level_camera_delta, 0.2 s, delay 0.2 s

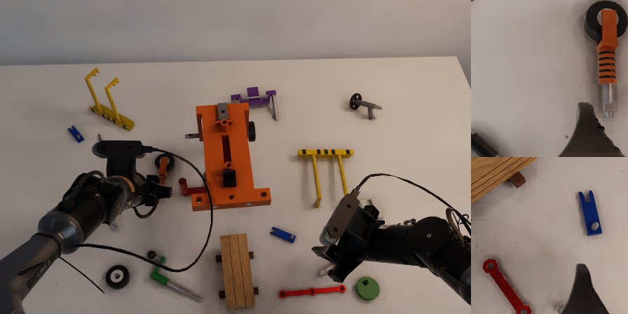R 161 724 283, -49 80 34, 55 -2 83, 39. L -180 725 392, 7 84 54, 100 -4 -6, 42. Camera 813, 0 84 54, 100 0 0

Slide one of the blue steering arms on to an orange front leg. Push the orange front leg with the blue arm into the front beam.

R485519517498488499499 L512515523497501503499
